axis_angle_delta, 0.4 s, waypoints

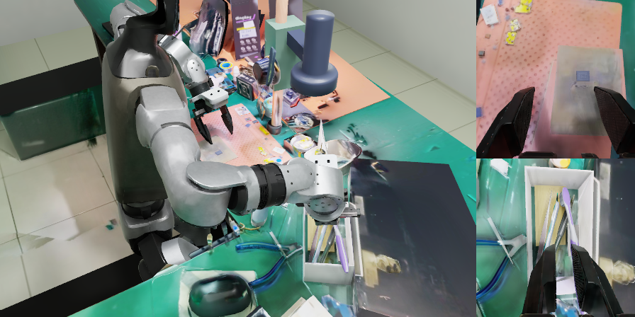R 246 -261 103, 32 33 -89, 89 -42 17, 13. L 158 109 38, 21 -58 -79, -95 -31 -3, 56. Camera -66 -723 731, 23 71 -67, 95 -32 -2

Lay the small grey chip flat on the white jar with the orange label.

right position: 0.0 0.0 0.0; gripper: 1.3
left position: -1.3 -1.4 0.1; rotation: -0.84 0.45 -0.30 2.7; gripper: 5.7
